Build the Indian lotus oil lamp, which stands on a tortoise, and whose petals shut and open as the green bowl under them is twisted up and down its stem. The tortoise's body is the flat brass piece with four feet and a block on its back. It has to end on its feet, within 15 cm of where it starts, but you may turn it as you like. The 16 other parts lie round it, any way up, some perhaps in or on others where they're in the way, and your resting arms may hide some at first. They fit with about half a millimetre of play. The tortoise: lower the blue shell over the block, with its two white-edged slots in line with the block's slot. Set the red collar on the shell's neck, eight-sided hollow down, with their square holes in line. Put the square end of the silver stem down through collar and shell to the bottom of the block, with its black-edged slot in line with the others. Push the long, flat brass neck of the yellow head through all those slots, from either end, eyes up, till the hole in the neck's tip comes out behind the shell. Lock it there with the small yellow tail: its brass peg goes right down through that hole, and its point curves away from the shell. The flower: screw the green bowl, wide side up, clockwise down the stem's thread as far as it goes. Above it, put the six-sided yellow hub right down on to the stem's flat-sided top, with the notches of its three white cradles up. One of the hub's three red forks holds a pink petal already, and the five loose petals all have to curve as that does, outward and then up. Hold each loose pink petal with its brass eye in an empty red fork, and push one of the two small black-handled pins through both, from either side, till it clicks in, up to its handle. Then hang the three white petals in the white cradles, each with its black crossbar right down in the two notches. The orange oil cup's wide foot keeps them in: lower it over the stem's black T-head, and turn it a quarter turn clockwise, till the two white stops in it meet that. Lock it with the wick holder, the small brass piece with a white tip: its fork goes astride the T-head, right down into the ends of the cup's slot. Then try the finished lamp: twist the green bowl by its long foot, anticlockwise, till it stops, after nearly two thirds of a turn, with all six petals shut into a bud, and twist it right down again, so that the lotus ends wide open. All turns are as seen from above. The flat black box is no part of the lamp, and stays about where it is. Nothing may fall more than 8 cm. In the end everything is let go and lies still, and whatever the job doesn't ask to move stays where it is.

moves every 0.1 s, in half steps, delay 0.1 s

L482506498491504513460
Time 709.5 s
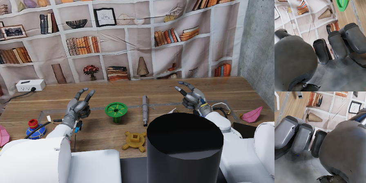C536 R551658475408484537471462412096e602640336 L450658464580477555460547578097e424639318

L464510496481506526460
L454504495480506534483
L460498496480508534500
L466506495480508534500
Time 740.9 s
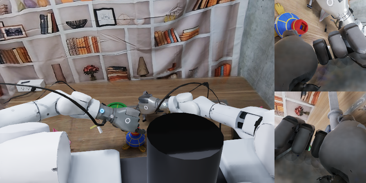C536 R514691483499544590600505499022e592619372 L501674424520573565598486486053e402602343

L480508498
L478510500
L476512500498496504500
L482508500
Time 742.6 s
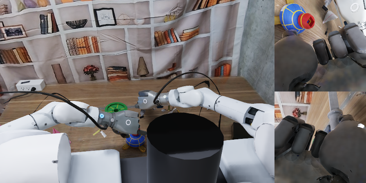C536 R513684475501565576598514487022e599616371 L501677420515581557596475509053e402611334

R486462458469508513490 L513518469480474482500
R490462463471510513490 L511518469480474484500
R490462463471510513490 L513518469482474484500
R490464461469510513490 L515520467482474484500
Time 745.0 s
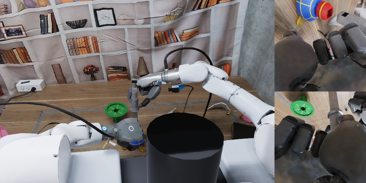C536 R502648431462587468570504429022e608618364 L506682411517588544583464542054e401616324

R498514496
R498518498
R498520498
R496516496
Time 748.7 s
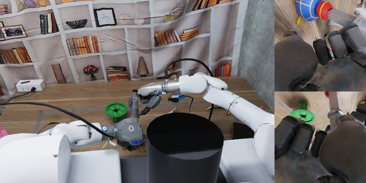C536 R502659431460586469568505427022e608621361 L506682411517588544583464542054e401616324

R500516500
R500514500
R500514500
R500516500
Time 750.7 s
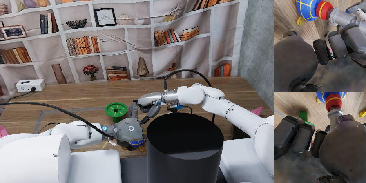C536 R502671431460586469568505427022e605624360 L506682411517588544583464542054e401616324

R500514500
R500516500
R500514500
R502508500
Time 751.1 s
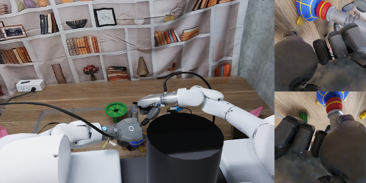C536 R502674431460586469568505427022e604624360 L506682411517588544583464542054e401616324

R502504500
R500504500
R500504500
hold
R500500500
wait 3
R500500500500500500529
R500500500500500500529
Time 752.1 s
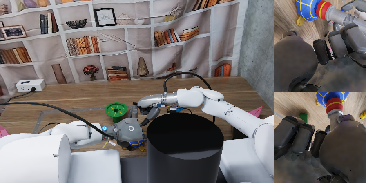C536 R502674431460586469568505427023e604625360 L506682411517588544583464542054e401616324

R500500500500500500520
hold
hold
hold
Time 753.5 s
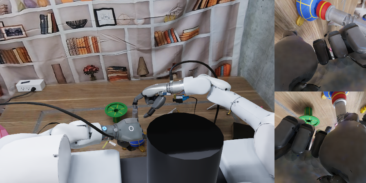C536 R508663435460586469568505427044e607620363 L506682411517588544583464542054e401616324

hold
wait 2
L473488493498494500470
L447476487496490500470
L431472487496488500490
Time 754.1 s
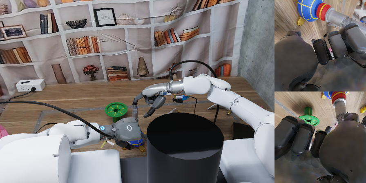C536 R508662435460586469568505427044e607620363 L502680410516589543582464544031e399614322

L457482490498492500500
L457484488496490500500
L448480481492486499500
L432478481492484501500
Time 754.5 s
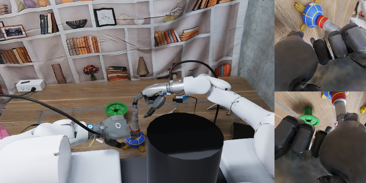C536 R508662435460586469568505427044e607620363 L492676408514590541578464552024e394605316

L457486486496490502500
L457488486496488500500
L446486478490480497500e486444462
L432486477490478501500e494458441
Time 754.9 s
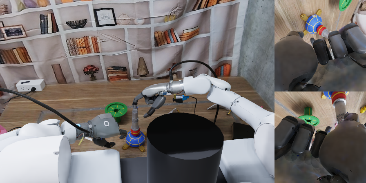C536 R508662435460586469568505427044e607620363 L481672406510592539571466562024e390595310

L435492469488474501500
L427494463484468498500e507496406
L433498465484470498500e509512410
L427504463480462498500e515540391
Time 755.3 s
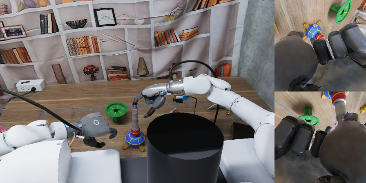C536 R508662435460586469568505427044e607620363 L472669403506593535563469571024e390592300

L422510460478456498500e524556384
L446522460480458496500
L478530464484462496500
L501538470484464496500
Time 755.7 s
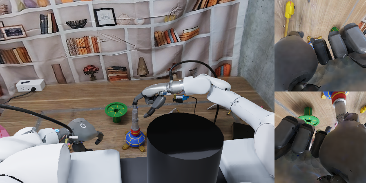C536 R508662435460586469568505427044e607620363 L460672397498597523540479589024e393600284

L515546475482466494500e524552482
L518530484488482495500e519544490
L525520494494490495500
L520520498496490500500
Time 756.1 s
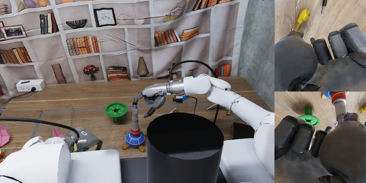C536 R508662435460586469568505427044e607620363 L461680393497599513522488597024e397607280

L523524494496490498500
L522518496496492498500
L519516496496494498500
L516512498498494498500
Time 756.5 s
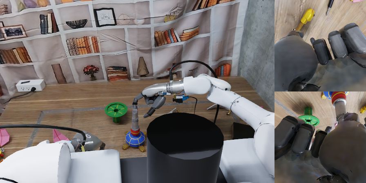C536 R508662435460586469568505427044e607620363 L464684392496599510515490598024e399612281

L512512497498494500500
L513512495496494500500
L514512497
L512508499498498498500
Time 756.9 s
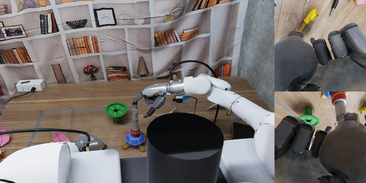C536 R508662435460586469568505427044e607620363 L466686392496600509511492599024e401616281

L506504499
hold
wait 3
L498530504500496500500
L495558508
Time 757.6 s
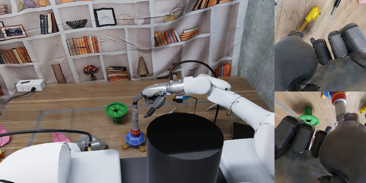C536 R508662435460586469568505427044e607620363 L467687392497600509510492599024e402618282

L498556504498496500500
L500540502
L502526504
L500524502
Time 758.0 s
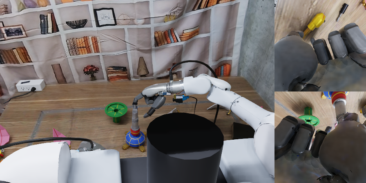C536 R508662435460586469568505427044e607620363 L466697393496600508508493599024e405622282

L500522502
L502522502
L502516502500500500492
L502508500500500500492
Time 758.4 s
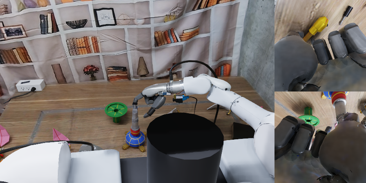C536 R508662435460586469568505427044e607620363 L466701394496600508507493599023e406624282

L502504500502500500490
L502502500502500500493
L500502498500500500491
L500502498500500500494
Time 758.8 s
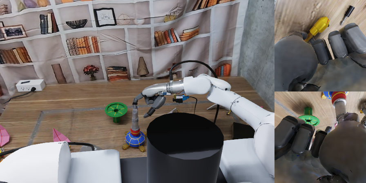C536 R508662435460586469568505427044e607620363 L466702394496600508507492599006e407624282

hold
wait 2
L498496500
L496492500
L496482500
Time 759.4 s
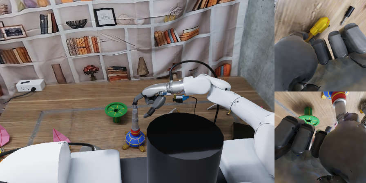C536 R508662435460586469568505427044e607620363 L466702393496600508507492599005e407624282

L498470502
L502460504
L504456504
L504470504
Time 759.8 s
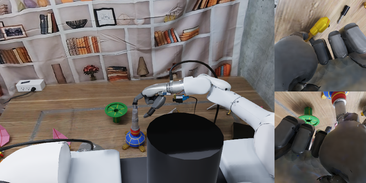C536 R508662435460586469568505427044e607620363 L466697393496600507507493599005e405622282

L502486504
L500496502
L500496502
L500496502
hold
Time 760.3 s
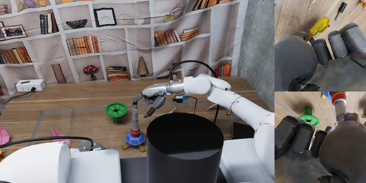C536 R508662435460586469568505427044e607620363 L466694393496600508507492599005e405622282

hold
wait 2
R527492495489506505500 L500486502495502487498
R556482488479512508500 L502474504490502475498
R557488492481512506500 L491472511496502481498
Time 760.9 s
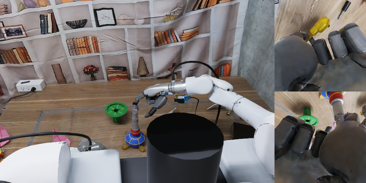C536 R511661434457583465566503425044e609620361 L468693393504600504508495600005e404620282

R545480488479512508500 L489470511496500479498
R544474482471516511500 L497466506491502469498
R544474480469518511500 L493458511489502467498
R536474478469516511500 L486456515489502469498
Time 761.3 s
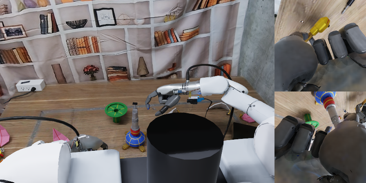C536 R521657431447572455558492419044e617618355 L469686393525597498509500600005e401616282

R527470475469516511500 L490458515491502467498
R523470476471518511500 L490460515491500467498
R515472473471516511500 L495464510489500467498
R509472473469516511500 L499466506489502467498
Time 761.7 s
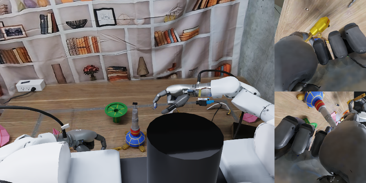C536 R527651427435555448548477416044e624616347 L469677394549587489511506599005e400616285

R503470472469516511500 L499466508489502467498
R497470472471516511500 L499466508489502465498
R489472469471516511500 L499464508489502465498
R483472468469516511500 L499466508487502465498
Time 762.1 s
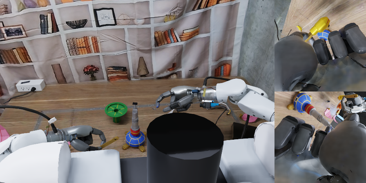C536 R527645421424536446541461417044e629613340 L470669395569570481515511598005e401618289

R475470465469516511500 L501464508487502465498
R471470467471516511500 L503466508489502465498
R461470464471516511500 L505464509489502465498
R455468463469516511500 L505466507487502465498
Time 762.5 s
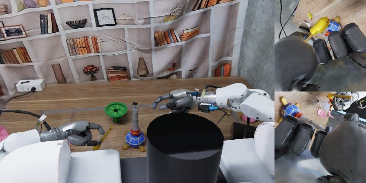C536 R522639415415517450534446423044e633610335 L470661396584548475520515597005e403622293

R447468463471514511500 L505466507487502467498
R443470464473514511500 L505466507489502467498
R460480474483508506500 L504480504494500479498
R458484476487506505500 L504484504494500481498
